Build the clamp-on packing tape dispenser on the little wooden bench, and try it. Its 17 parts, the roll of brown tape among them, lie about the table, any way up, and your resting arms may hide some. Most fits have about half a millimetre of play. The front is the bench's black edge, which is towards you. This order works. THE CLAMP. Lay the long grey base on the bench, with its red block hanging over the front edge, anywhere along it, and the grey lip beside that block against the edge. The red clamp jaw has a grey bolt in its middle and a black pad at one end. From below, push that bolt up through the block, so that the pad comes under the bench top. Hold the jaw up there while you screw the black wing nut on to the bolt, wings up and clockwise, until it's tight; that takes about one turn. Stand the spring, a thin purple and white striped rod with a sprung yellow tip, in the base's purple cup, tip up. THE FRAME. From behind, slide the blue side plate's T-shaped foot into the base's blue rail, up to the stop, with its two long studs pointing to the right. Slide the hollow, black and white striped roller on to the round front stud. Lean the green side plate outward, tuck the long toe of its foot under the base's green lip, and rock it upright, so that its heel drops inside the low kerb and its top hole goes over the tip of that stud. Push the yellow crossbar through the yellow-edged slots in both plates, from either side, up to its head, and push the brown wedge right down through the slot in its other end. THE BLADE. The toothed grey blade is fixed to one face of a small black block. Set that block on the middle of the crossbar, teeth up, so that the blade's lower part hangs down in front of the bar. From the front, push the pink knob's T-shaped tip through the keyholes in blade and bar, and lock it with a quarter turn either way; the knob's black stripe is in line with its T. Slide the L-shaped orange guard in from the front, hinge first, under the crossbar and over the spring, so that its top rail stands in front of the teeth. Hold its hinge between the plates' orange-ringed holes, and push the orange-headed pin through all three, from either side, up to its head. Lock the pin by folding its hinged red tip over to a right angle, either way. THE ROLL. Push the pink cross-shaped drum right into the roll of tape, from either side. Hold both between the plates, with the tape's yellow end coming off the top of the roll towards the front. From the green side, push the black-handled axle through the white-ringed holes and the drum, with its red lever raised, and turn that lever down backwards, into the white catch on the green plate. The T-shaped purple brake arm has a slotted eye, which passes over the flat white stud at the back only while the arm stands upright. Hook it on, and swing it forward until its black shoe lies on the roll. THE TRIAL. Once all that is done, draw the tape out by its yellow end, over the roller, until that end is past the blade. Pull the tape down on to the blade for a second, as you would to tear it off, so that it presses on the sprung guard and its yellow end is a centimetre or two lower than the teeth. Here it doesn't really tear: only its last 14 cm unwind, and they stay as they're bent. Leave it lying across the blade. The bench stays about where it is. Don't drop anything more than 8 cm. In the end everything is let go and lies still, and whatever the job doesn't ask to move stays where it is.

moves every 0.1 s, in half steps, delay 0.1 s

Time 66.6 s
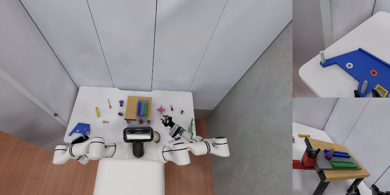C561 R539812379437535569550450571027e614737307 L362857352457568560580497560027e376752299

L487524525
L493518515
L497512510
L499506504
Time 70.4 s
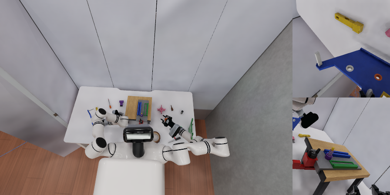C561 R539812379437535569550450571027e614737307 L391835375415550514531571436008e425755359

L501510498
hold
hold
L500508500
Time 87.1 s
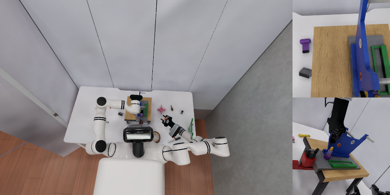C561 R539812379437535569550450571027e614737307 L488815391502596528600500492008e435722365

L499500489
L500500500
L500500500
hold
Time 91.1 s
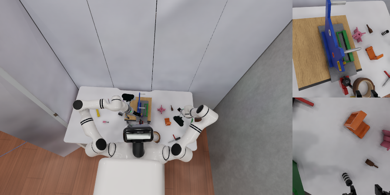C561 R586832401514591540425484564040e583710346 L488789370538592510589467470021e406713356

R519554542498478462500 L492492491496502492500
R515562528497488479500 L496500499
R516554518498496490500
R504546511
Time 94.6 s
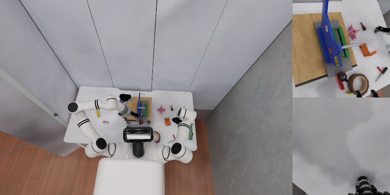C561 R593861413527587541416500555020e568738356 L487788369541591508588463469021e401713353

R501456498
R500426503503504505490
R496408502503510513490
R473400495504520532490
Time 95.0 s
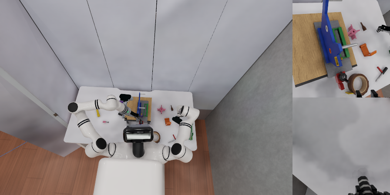C561 R591850411524589539418497557020e570727356 L487788369541591508588463469021e401713353

R440400494507532550490
R421410491508532556490
R406416497508528559490
R396428491505520559490
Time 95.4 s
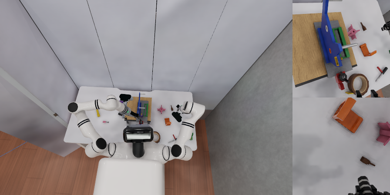C561 R575832408496591541441465572020e572710352 L487788369541591508588463469021e401713353

R399436486502514557490
R399440483499510557490
R402442480498506556490
R403446473494504557490
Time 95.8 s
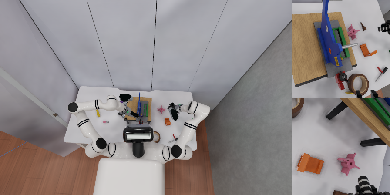C561 R552820405462582542466445576020e576704349 L487788369541591508588463469021e401713353

R404448469489504556490
R405450470488502555490
R405450470486500554490
R414458469486498548490
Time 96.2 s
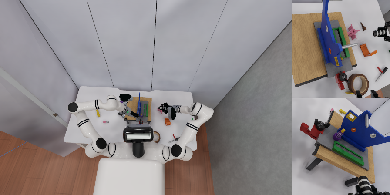C561 R530808399431563536491443582020e580707348 L487788369541591508588463469021e401713353

R418464473484498544490
R429478482487500531490
R435488487492500522490
R450496494494500510490
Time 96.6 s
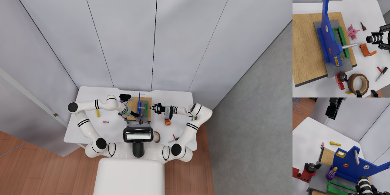C561 R514801395417547531503449586020e581713350 L487788369541591508588463469021e401713353

R463504498
R479502500
R493502499
hold
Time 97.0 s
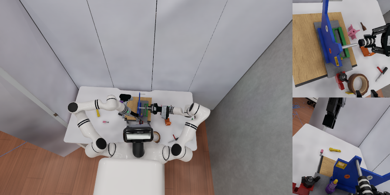C561 R509802395417546530504450587020e579714351 L487788369541591508588463469021e401713353

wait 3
R494500500502500501490
R489500501
R488500498500498503490
R493502496
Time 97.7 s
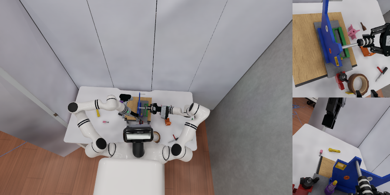C561 R508802395416545530504450586020e579714351 L487788369541591508588463469021e401713353

R496502499
R496500499
hold
R492500501
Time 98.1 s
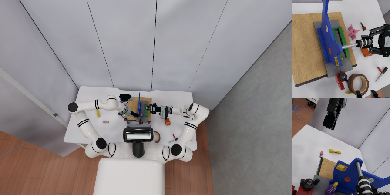C561 R507802395416545530504450586020e578715352 L487788369541591508588463469021e401713353

R486500498
R483500499
R483500499
R488500498
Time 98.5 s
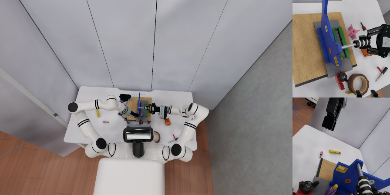C561 R504802396416545530504450586020e577715352 L487788369541591508588463469021e401713353

R488500498
R484500500
R483498499
R483498499
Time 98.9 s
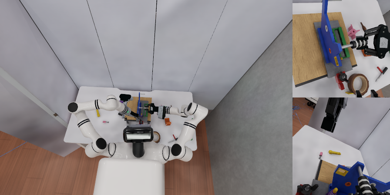C561 R502802396416545530504450586020e576715353 L487788369541591508588463469021e401713353

R487500500
R486500498
R486500498
R483498499
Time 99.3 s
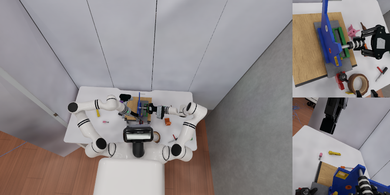C561 R500802396416545530504450586020e575715353 L487788369541591508588463469021e401713353

R483500499
R486500498
R487500497
R486500498
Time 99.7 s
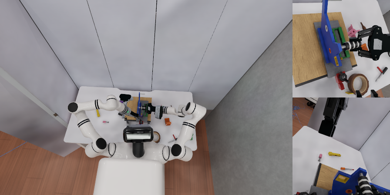C561 R497802396416545530504450586020e574715354 L487788369541591508588463469021e401713353

R483500499
R483500499
R488500498
R494500498
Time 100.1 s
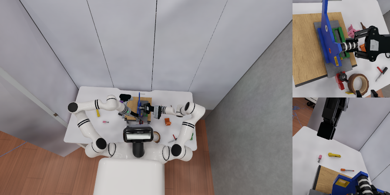C561 R494802396416545530504450586020e573715354 L487788369541591508588463469021e401713353

R497498497
hold
hold
hold
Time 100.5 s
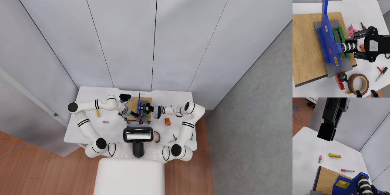C561 R494802396416545530504450586020e573715354 L487788369541591508588463469021e399714352

hold
R500500500500500500516 L496504499501500493500
R500500500500500500516 L490506499502500488500
R500500500500500500512 L477514496503498481500
L474518497504498477500
R518490494 L467522496501496480500
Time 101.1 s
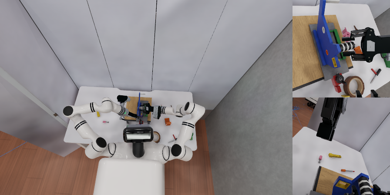C561 R494802396416545530504450586034e574714353 L485790368553584510582453466021e391718345

R537480487 L473518498501496480500
R568470481497504500500 L480514496500496484500
R586464475496508499500 L485512496499496489500
R610482472481526497500 L494504498500498494500
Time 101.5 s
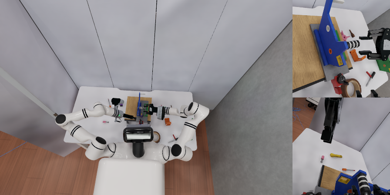C561 R506797391416546530504452587034e579709349 L481792368562577512576445466021e382723336

R622496467469540497500 L497502497
R629512465464546496500
R626518465465548495500
R625526463464550493500
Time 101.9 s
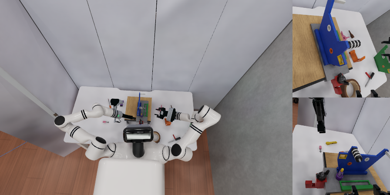C561 R534800381431559542536478591034e589699337 L481792368562577512576444467021e381724335

R622526464462552492500
R620526462464552490500
R615524463466550490500
R616528461468552489500
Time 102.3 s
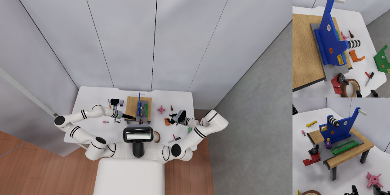C561 R556806373450574545565497576034e591693329 L481792368562577512576444467021e381724335

R613528462469552487500
R613528462469556487500
R610528462469556487500
R609532463472560487500
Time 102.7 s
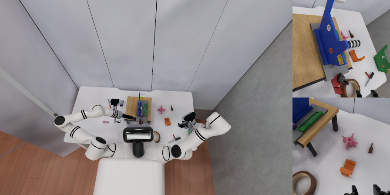C561 R583814363479589539593505537034e590689326 L481792368562577512576444467021e381724335

R609534466475560487500
R598542467475560489500
R584548474476556491500e474532565
R553560487482538493500e487550562
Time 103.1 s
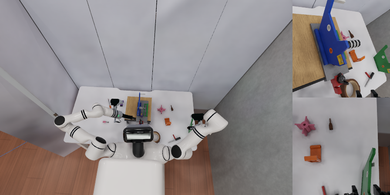C561 R602823358500596529600502494034e588693332 L481792368562577512576444467021e381724335

R528570500490518494500
R514560499494510498500
R514548493496504499500
R505526497
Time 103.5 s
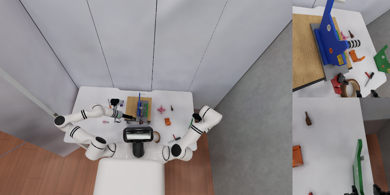C561 R604832360502597526599500489034e587700339 L481792368562577512576444467021e381724335

R504510495
R504502498
hold
hold
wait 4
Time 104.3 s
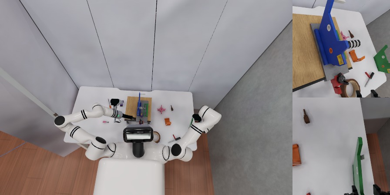C561 R604834359503597526599500489034e588703341 L481792368562577512576444467021e381724335

R502516507500500500494
R503534515500502500494
R503548518
R503556518
R501550511
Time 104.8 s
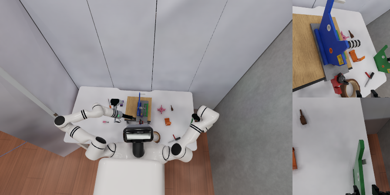C561 R606843364503596526599500488028e588711345 L481792368562577512576444467021e381724335

R499540504
R502526501
R499518502
R499508502
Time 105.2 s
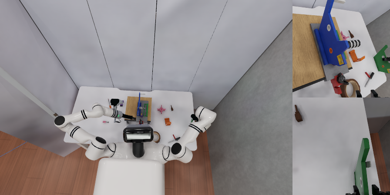C561 R606848365503597525599500488028e587716347 L481792368562577512576444467021e381724335

hold
hold
hold
R500500500500500500472
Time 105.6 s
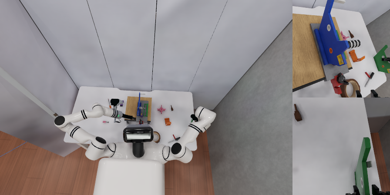C561 R606848365503597525599500488028e587717347 L481792368562577512576444467021e381724335

R500500500500500500472
R500500500500500500485
R500500500500500500494
R500500500500500500494
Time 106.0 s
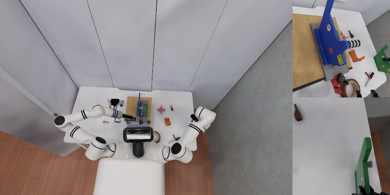C561 R606848365503597525599500488008e587715346 L481792368562577512576444467021e381724335

R500500500500500500494
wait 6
R500478500
R500456500
R489428507502504501493
R477412512505508504494
R438412527508518509493
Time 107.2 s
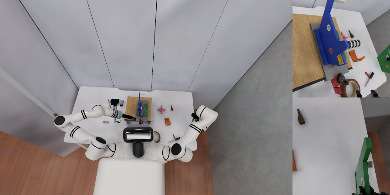C561 R603836364502597525599502484008e585705343 L481792368562577512576444467021e381724335

R408418535508528515494
R387428544510526516494
R388436547508520512494
R382444547508514512494
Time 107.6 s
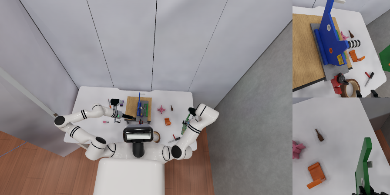C561 R583822371498596529593513465008e578691339 L481792368562577512576444467021e381724335

R385450547507508511494
R381454549504502511493e473472485
R386456548504496508494
R399458551502496507494e506496492
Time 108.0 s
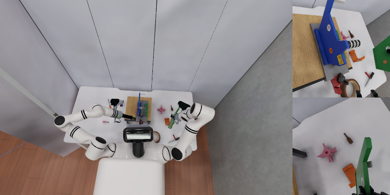C561 R554811382490594533591522465008e572685337 L481792368562577512576444467021e381724335

R395460553502490507494
R404466555500490506494
R402472551496486505494
R397476555496482505494
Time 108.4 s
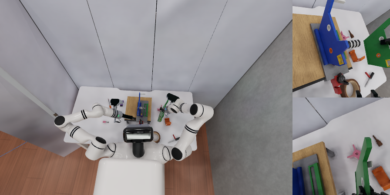C561 R533803394482593533593527474008e570688340 L481792368562577512576444467021e381724335

R401482553495480503494
R406492549493478505494
R415502546493478505494
R437530528495486503493
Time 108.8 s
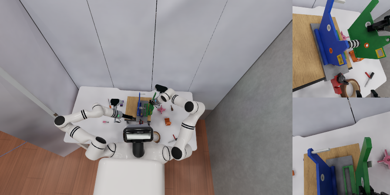C561 R514799406474593527595530490008e565696348 L481792368562577512576444467021e381724335

R449548514495490503494
R470550501494494500494
R483542499
R493526496
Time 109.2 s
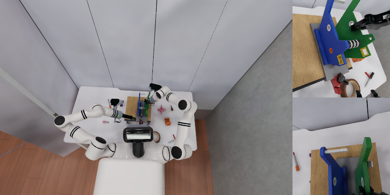C561 R506808408472593524595531493008e560704353 L481792368562577512576444467021e381724335

R497508500
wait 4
R499502502
R499504502
R499506502
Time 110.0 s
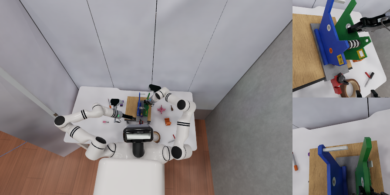C561 R506809408472593524595531493008e560706354 L481792368562577512576444467021e381724335

R499508502
R500506503
R500504503
R500502503501500498494
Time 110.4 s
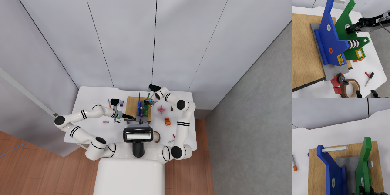C561 R506811409472593524595530492008e559706354 L481792368562577512576444467021e381724335

R499502502
R497502497504498498494
R497502497507498498494
R500500500500500500493
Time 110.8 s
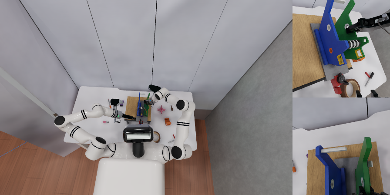C561 R506811408473593526595529493008e559706354 L481792368562577512576444467021e381724335

R500500500500500500494
hold
hold
hold
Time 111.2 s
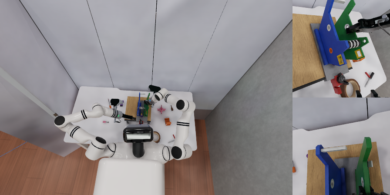C561 R506811408473593526595530493008e558705354 L481792368562577512576444467021e381724335

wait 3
R501498498501500493494
R503496497502498488494
R501498496503496484494
R505502497503498484493
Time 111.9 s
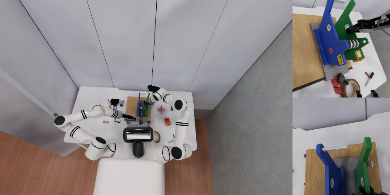C561 R506811408479594527597524493008e554704354 L481792368562577512576444467021e381724335

R501506498502496486494
R493506499500498487494
R493510499500500487493
R493506499499498489494
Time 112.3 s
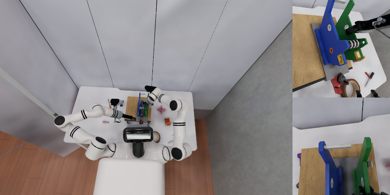C561 R506811408487595527599515493008e547704354 L481792368562577512576444467021e381724335

R491502498497498487493
R493498496497498487493
R491498495500498487494
R490502497500500487494
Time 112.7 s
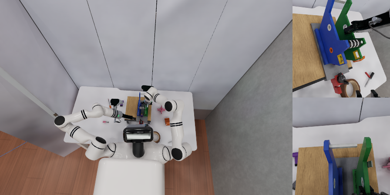C561 R505811408495596526600507494008e540705354 L481792368562577512576444467021e381724335

R488506498499498489494
R488510498499498489494
R491508498499500492494
R494504495
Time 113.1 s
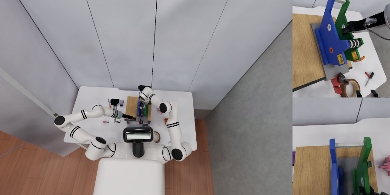C561 R503812408502596526600499493008e534707353 L481792368562577512576444467021e381724335

R495500496
R497498497
R500500500
hold
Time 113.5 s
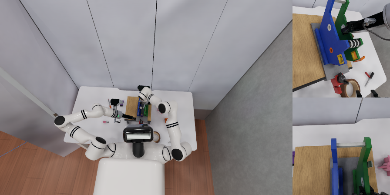C561 R503812408503596526600499494008e533708353 L481792368562577512576444467021e381724335

hold
hold
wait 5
R500500500500500500515 L484510507499494504523
R500500500500500500515 L466518513497488510523
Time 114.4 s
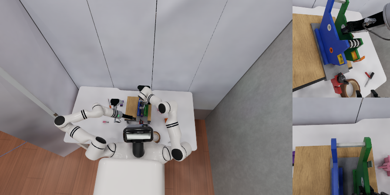C561 R503812408503596526600499494010e533708353 L480793368562578513577444469030e381723334

R500500500500500500512 L442530519497484516513
L424538525497480519500
R500482494 L403548531495476522500
R499464489 L391552537496474523500
